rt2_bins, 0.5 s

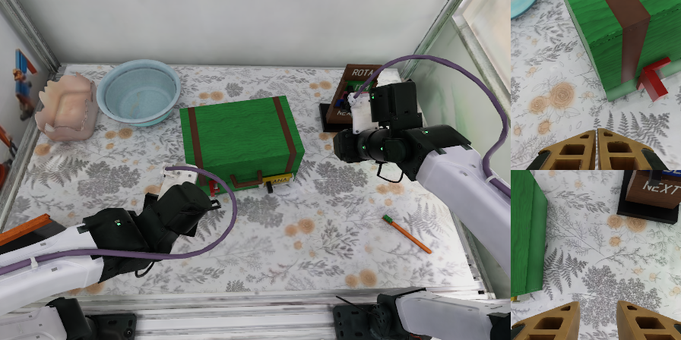R 353 -246 167, 57 9 -82, 17 -99 1, 24. L 245 116 120, 70 -5 -71, -21 -97 -14, 0. Camera -5 1 702, 48 -7 -88, -4 -100 6

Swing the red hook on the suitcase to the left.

0 128 128 128 128 128 128 190 120 94 118 109 101 143 255
